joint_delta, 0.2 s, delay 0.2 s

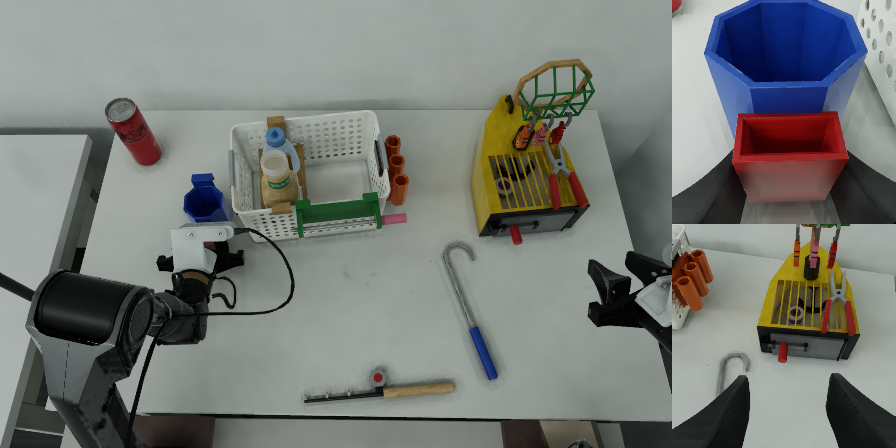R joints -40 45 -42 49 61 -65, 235 -305 267, 80 17 -57, 20 -98 0, 41. L joints -12 113 -25 -14 -54 -2, 387 272 24, 87 6 -50, 7 -100 0, 42. Camera 3 14 854, 44 3 -90, 2 -100 -3

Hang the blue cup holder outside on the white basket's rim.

R500500500500500500501 L501440505483554518489
